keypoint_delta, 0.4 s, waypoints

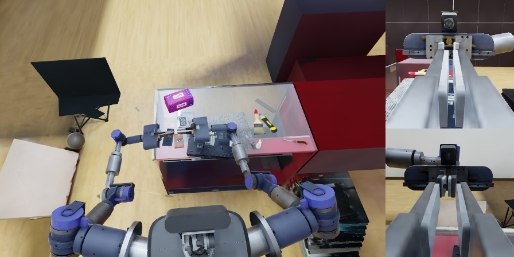R -100 1155 700, -100 0 -8, -8 0 100, 12. L -145 1162 694, 97 -21 8, 8 0 -100, 3. Camera 1342, -2 85 53, 100 2 0

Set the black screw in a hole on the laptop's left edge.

R485508497501501495500501504 L500500499500500506501500497
